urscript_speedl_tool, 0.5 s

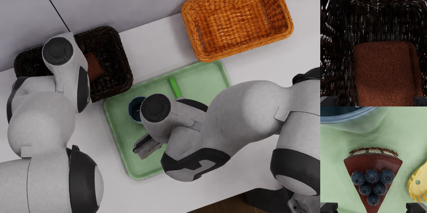R 34 1343 92, 13 98 -16, 79 0 62, 66. L -225 1338 264, 0 100 0, -32 0 95, 71. Camera 1427, 1 99 13, 100 -1 0

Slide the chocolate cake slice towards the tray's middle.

speedl(in_tool([0.019, 0.001, 0.052, 0.00, 0.00, 0.00]), a=5) # right
rq_move(34) # right
speedl(in_tool([0.000, 0.001, -0.112, 0.00, 0.00, 0.00]), a=5) # left
rq_move(16) # left
